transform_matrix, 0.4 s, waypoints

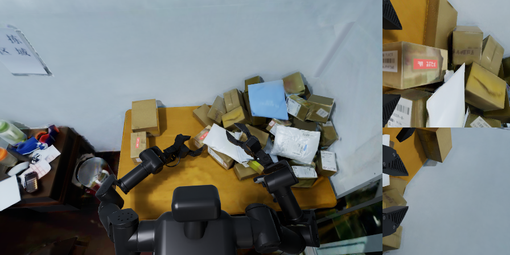R 493 -221 319, 84 49 -25, 54 -77 33, 52. L 551 -46 84, 57 -65 -50, -75 -66 -1, 99. Camera -96 7 1278, 54 -2 -84, -5 -100 -1
right matrix: 0.027 0.543 0.839 0.493 0.414 -0.770 0.485 -0.221 0.910 0.334 -0.246 0.319; gripper: 0.052
left matrix: 0.326 -0.754 0.571 0.551 -0.381 -0.657 -0.650 -0.046 0.865 -0.006 -0.501 0.084; gripper: 0.099

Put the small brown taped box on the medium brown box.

right gripper: 0.050
left matrix: 0.327 -0.753 0.570 0.584 -0.380 -0.658 -0.650 -0.075 0.865 -0.004 -0.502 0.051; gripper: 0.098
